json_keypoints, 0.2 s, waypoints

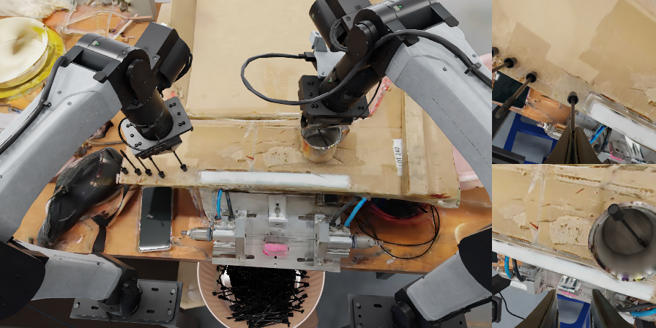R 278 -70 292, 15 29 -95, 20 -95 -25, 23. L 245 182 249, 17 0 -98, 50 -86 9, 3. Camera -81 -4 778, 48 7 -87, 7 -100 -4
{"right": {"points": [260.4, -103.9, 405.2, 273.7, -49.0, 297.1, 282.5, -90.1, 286.0]}, "left": {"points": [223.6, 181.9, 367.0, 250.4, 172.3, 249.9, 238.7, 192.3, 247.9]}}

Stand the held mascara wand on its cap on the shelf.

{"right": {"points": [239.0, -124.7, 401.9, 263.8, -83.7, 289.7, 282.2, -123.4, 287.8]}, "left": {"points": [223.0, 186.1, 356.6, 245.7, 182.6, 238.4, 235.5, 199.9, 237.7]}}
